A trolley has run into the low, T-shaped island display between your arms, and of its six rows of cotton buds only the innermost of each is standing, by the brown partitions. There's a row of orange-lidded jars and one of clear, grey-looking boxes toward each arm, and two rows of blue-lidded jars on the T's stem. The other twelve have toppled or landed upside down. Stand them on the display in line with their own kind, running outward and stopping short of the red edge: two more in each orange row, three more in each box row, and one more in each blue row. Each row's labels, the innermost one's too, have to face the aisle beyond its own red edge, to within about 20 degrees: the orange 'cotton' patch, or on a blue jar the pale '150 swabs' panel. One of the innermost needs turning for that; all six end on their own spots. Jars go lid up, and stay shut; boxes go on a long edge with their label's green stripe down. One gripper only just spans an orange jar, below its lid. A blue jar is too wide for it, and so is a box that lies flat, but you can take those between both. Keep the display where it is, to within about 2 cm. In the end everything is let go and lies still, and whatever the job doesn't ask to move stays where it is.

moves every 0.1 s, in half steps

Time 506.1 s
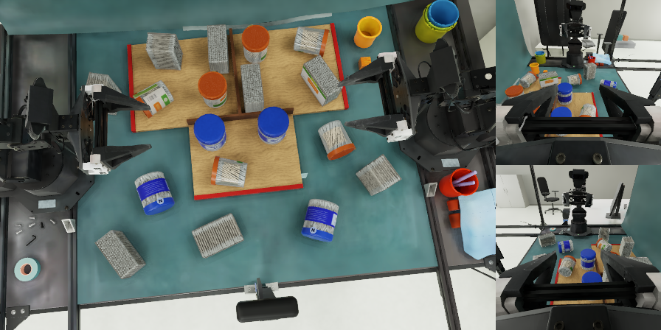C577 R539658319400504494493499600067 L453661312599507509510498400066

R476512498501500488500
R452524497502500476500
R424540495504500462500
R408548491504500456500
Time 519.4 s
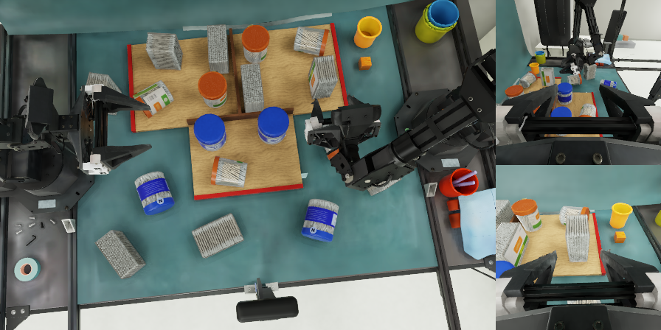C577 R544701338494536593600499506066 L453661312599507509510498400066

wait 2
R497510526
R491520551
R491528567
R491528567
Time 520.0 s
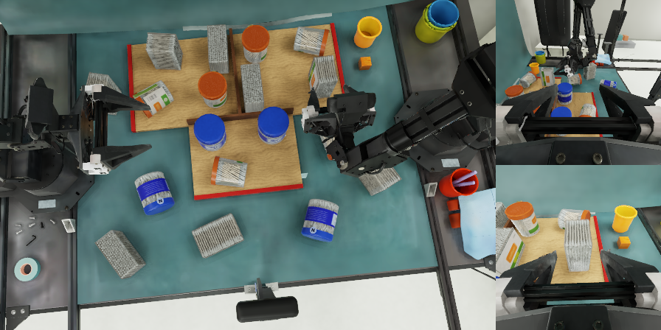C577 R543704347495536593600499506066 L453661312599507509510498400066

R495524554
R496520540
R496512520
R499506506
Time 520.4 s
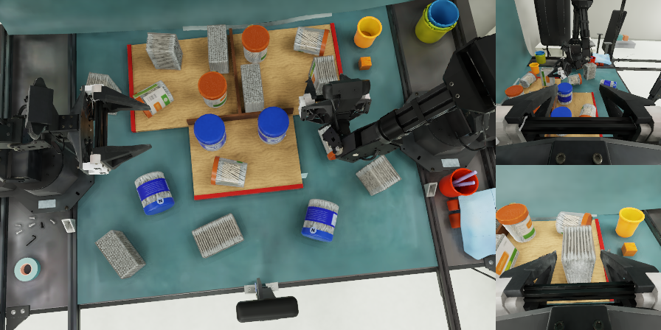C577 R542707354495536593600499506066 L453661312599507509510498400066

R500502500500500500460
R500502498500500500460
R500502498498500500471
R498500498500500502480
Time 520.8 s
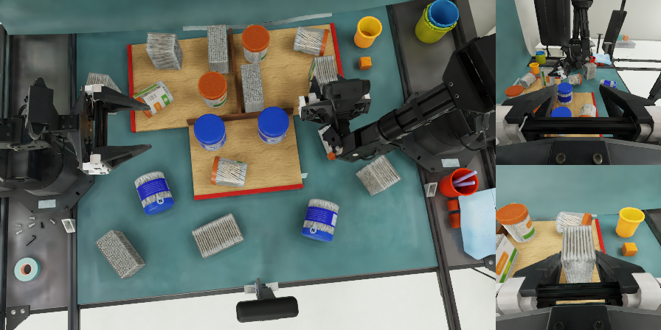C577 R542707354495536593600499506045 L453661312599507509510498400066

R498502498500500500480
R500500498500500500480
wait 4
R496474498498500502490
R490448495497500506490
R480434498491494491490
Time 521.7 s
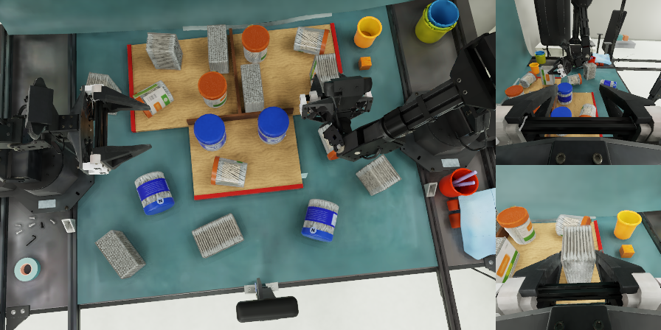C577 R542703354495537593600497506045 L453661312599507509510498400066

R474436499486488475490
R468444503484484462490
R463452506482482456490
R457456504480476454490
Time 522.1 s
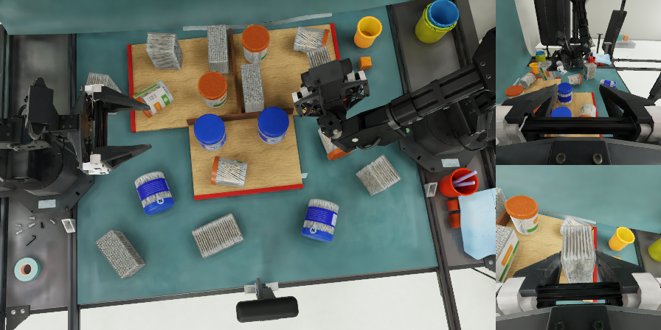C577 R537695354498546589593469519045 L453661312599507509510498400066

R458460502480472454490
R456464500480468454490
R454466499481464452490
R454470499481460452490
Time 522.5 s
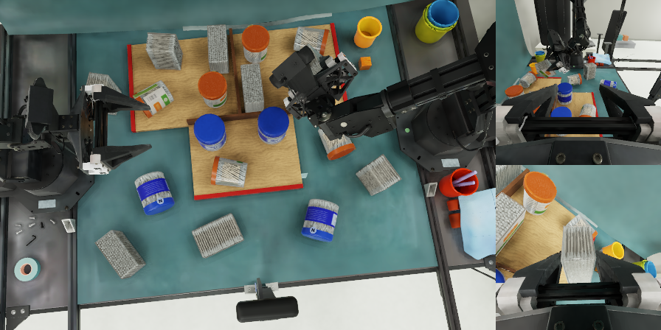C577 R530692354499557582569441542045 L453661312599507509510498400066

R454474497481458452490
R456478496482456454490
R456480496482452456490
R458480496484450456490
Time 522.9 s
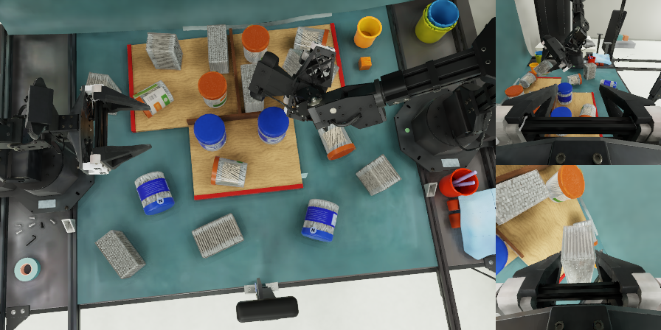C577 R523691352497567574529429564045 L453661312599507509510498400066

R458478496484448458490
R461480492484446460490
R463480492483446464490
R465480492485444466490
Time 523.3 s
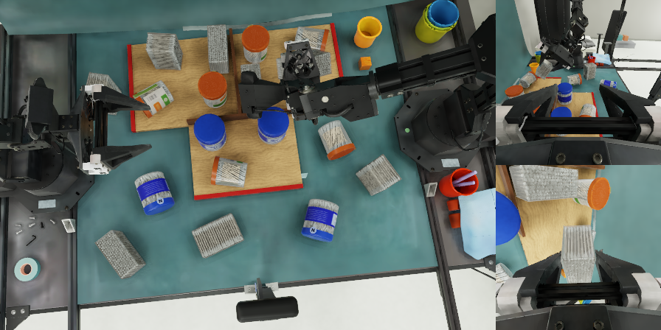C577 R519690349495575566483434573045 L453661312599507509510498400066

R467482493485444466490
R469480493487442469490
R471480493487440469490
R473482493487438471490
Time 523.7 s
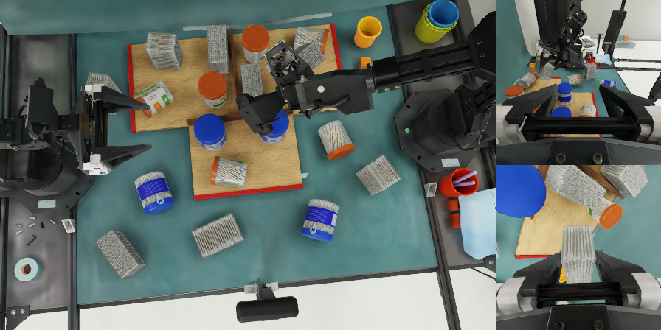C577 R516690346493582556440451563045 L453661312599507509510498400066

R474482495487438471490
R476484496487438473490
R478486496488438475490
R478488496488438477490
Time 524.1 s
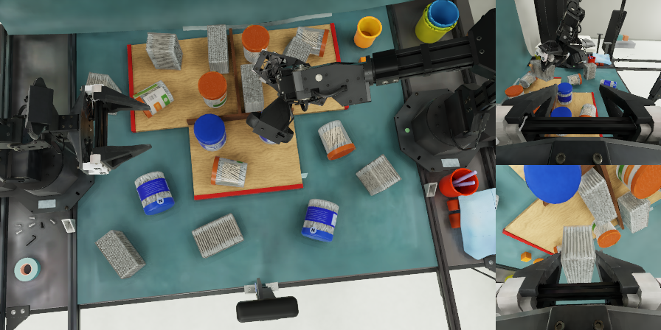C577 R515691344492588546410473535045 L453661312599507509510498400066

R478488498488436477490
R482496500488434475490
R485502505488436475490
R490538503490456483490
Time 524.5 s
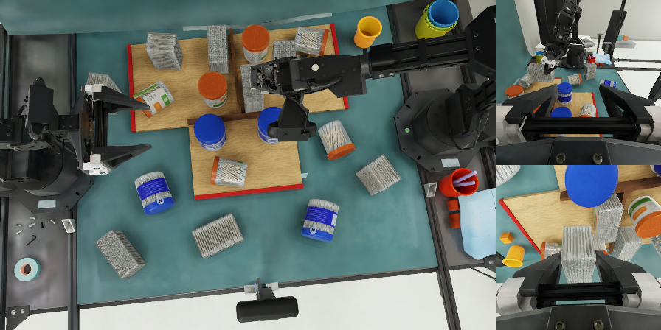C577 R515693343494593536400494497045 L453661312599507509510498400066

R494570503493476491490
R498590504496490498490
R498590504
R496574504
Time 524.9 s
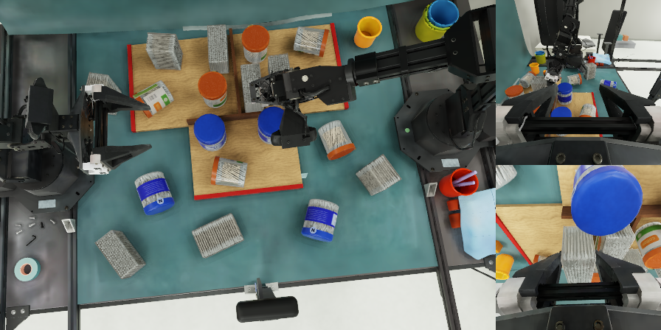C577 R516709343495594533401498490045 L453661312599507509510498400066

R495558506
R493540505
R493528505
R493512505
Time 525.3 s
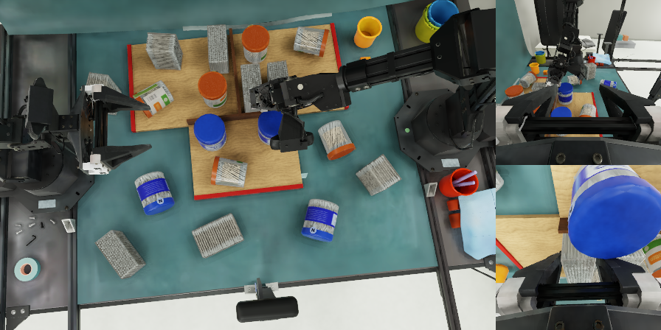C577 R515717344494594533401498489045 L453661312599507509510498400066

R496504502
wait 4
R496498502
hold
R498500500500500504514
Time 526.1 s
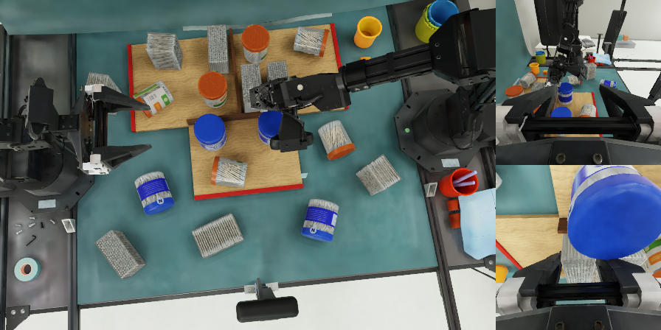C577 R515717344494594534401498489046 L453661312599507509510498400066

R498500502500502504507
R496498500
R496496502
R496496500
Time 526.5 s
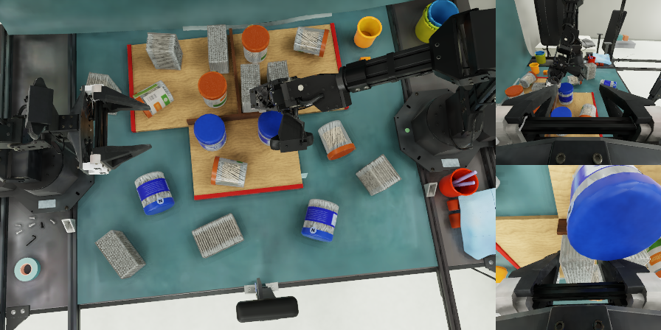C577 R515717344493594534401497490052 L453661312599507509510498400066

R496496502
hold
R495466491500500504500
R490434483499500506500
R489410473499500508500
R488400463499498506500
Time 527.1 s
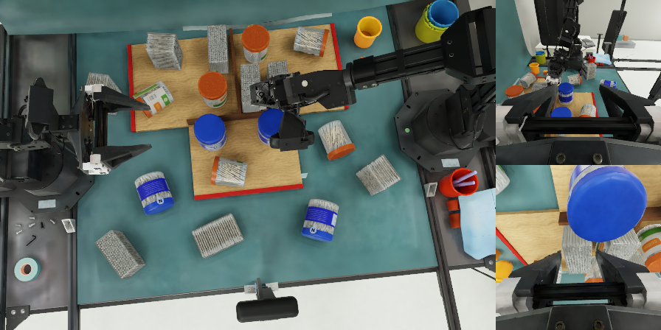C577 R515709342493594534400495492052 L453661312599507509510498400066

R460400478479512506500
R428398493459526508500
R395414528447540511515
R379436548441546510515
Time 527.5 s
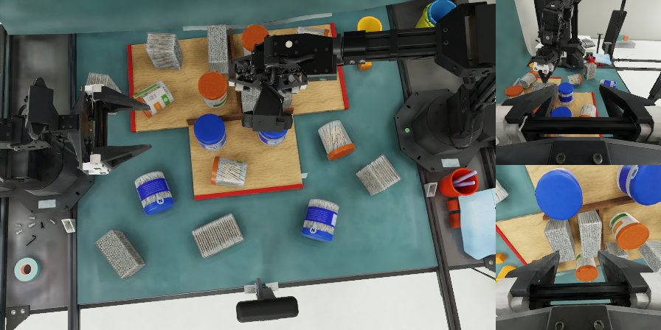C577 R502693342493599512401492511061 L453661312599507509510498400066

R370458557437546512509
R368474559437546512500
R392508552445540511500
R420534540453532509500
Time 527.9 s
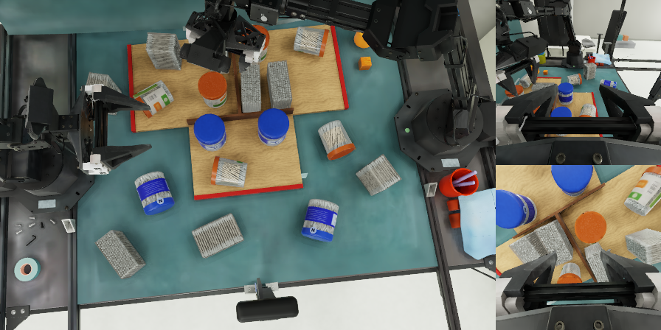C577 R481692354488597480409497540066 L453661312599507509510498400066

R456542520471518509500
R478538504485506507500
R488516495495500506500
R495504491
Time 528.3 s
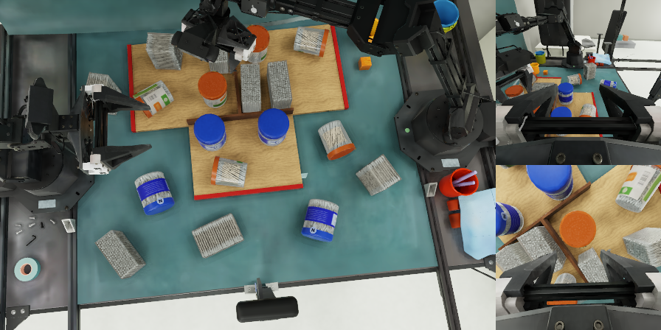C577 R478699357484595473411498546066 L453661312599507509510498400066

R495494491
R497494492
R497494492
R497494492
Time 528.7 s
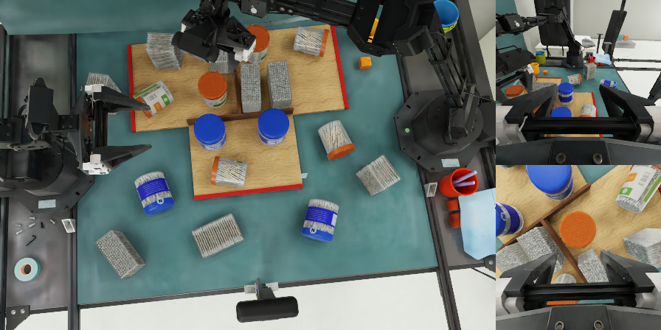C577 R478699357484595472411498546066 L453661312599507509510498400066

R497492494
R498494496
R498494496
R498494496
